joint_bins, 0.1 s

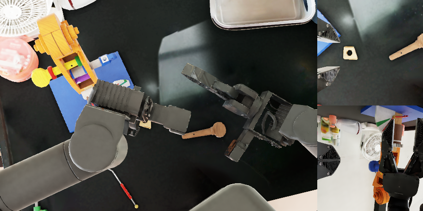R joints -14 -77 81 -130 45 38 -47, 352 -157 171, 83 55 12, -16 1 99, 1. L joints -64 26 -88 -122 -31 49 -92, 326 -12 78, -1 -6 -100, -72 69 -3, 48. Camera 190 1 928, 16 -8 -98, -46 -89 0

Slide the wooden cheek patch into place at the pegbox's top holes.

128 128 128 128 128 128 128 4 120 124 119 129 136 134 134 118
